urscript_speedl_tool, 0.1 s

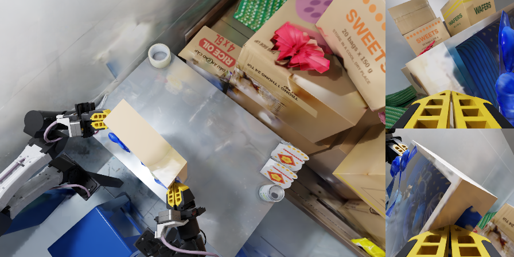R -45 687 24, -30 -11 95, 83 -52 20, 0. L -236 685 214, 99 -15 -2, 5 46 -88, 0. Camera 1011, 0 97 26, 100 0 0

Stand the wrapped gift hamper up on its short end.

speedl(in_tool([0.010, -0.022, -0.015, -0.03, -0.02, -0.01]), a=5) # right
rq_move(255) # right
speedl(in_tool([0.011, 0.030, -0.016, 0.00, 0.00, 0.00]), a=5) # left
rq_move(255) # left
